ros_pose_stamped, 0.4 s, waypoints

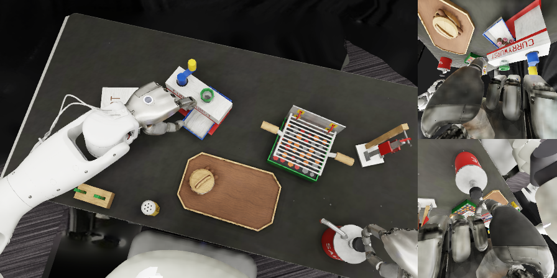R 337 -306 182, -4 26 -97, -98 -20 -1, 0, tips -34 -98 191, -33 -101 193, -17 -80 100, 3 -81 93, 21 -87 83. L 497 180 170, 27 -34 -90, 91 -21 36, 30, tips -36 83 198, -35 123 199, -12 80 100, 7 81 93, 26 87 83. Camera 251 30 972, 25 9 -96, 33 -95 0
right_pose: {position: {x: 0.3373, y: -0.3063, z: 0.1820}, orientation: {x: -0.767, y: 0.628, z: 0.099, w: 0.086}}
right_gripper: {position: 0.0000}
right_thumb: {thumb_x: -0.0342, thumb_y: -0.0975, thumb_z: 0.1914}
right_index: {index_x: -0.0331, index_y: -0.1008, index_z: 0.1926}
right_middle: {middle_x: -0.0172, middle_y: -0.0800, middle_z: 0.0997}
right_ring: {ring_x: 0.0031, ring_y: -0.0813, ring_z: 0.0935}
right_little: {little_x: 0.0213, little_y: -0.0870, little_z: 0.0829}
left_pose: {position: {x: 0.4968, y: 0.1795, z: 0.1704}, orientation: {x: 0.779, y: 0.585, z: 0.007, w: 0.223}}
left_gripper: {position: 0.0304}
left_thumb: {thumb_x: -0.0356, thumb_y: 0.0834, thumb_z: 0.1978}
left_index: {index_x: -0.0346, index_y: 0.1235, index_z: 0.1988}
left_middle: {middle_x: -0.0125, middle_y: 0.0797, middle_z: 0.1004}
left_ring: {ring_x: 0.0075, ring_y: 0.0814, ring_z: 0.0934}
left_little: {little_x: 0.0256, little_y: 0.0872, little_z: 0.0826}

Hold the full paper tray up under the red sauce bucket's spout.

right_pose: {position: {x: 0.3374, y: -0.3063, z: 0.1820}, orientation: {x: -0.767, y: 0.628, z: 0.099, w: 0.086}}
right_thumb: {thumb_x: -0.0343, thumb_y: -0.0973, thumb_z: 0.1916}
right_index: {index_x: -0.0330, index_y: -0.1004, index_z: 0.1924}
right_middle: {middle_x: -0.0171, middle_y: -0.0799, middle_z: 0.0998}
left_pose: {position: {x: 0.4863, y: 0.1661, z: 0.0506}, orientation: {x: 0.780, y: 0.581, z: 0.002, w: 0.234}}
left_gripper: {position: 0.0296}
left_index: {index_x: -0.0346, index_y: 0.1235, index_z: 0.1989}
left_ring: {ring_x: 0.0075, ring_y: 0.0813, ring_z: 0.0935}
